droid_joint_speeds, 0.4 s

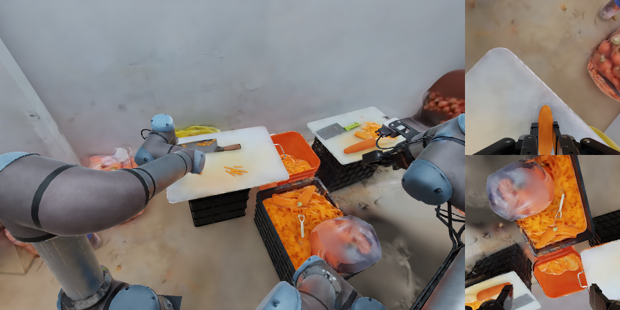R joints 44 -127 112 -94 -69 -40, 374 -362 786, 47 3 -88, 1 100 4, 88. L joints 78 -78 114 -129 -87 17, 538 335 474, 7 3 -100, 48 87 6, 19. Camera -112 73 1326, 67 1 -74, 5 -100 3

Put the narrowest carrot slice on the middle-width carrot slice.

[0.00, 0.00, 0.00, 0.00, 0.00, 0.00, 0.00, -0.12, 0.07, -0.19, 0.13, -0.01, -1.44, 1.00]
